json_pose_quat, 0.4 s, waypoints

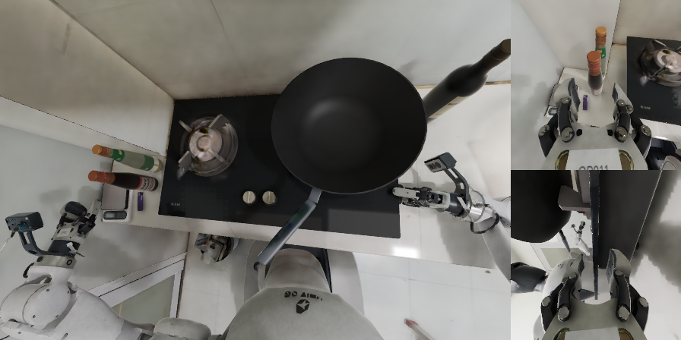R 350 -235 103, 19 98 0, 0 0 -100, 40. L 285 611 267, 91 13 -40, 14 -99 0, 62. Camera 302 -1 733, 17 24 -96, 4 -97 -23
{"right": {"position": [0.350, -0.235, 0.103], "rotation": [0.705, -0.703, 0.066, -0.066], "gripper": 0.040}, "left": {"position": [0.285, 0.611, 0.267], "rotation": [0.038, -0.835, -0.059, -0.545], "gripper": 0.062}}

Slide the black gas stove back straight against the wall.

{"right": {"position": [0.308, -0.283, 0.105], "rotation": [0.692, -0.690, 0.152, -0.149], "gripper": 0.058}, "left": {"rotation": [0.038, -0.836, -0.059, -0.544], "gripper": 0.063}}
